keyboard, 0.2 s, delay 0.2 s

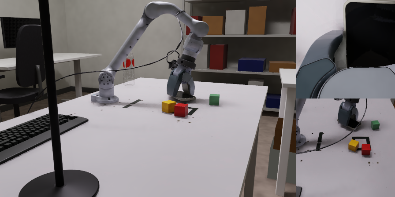R 126 282 1244, -35 93 -14, 86 38 34, 74. Camera 304, 0 23 97, 100 1 0

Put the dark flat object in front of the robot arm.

> f2 x40
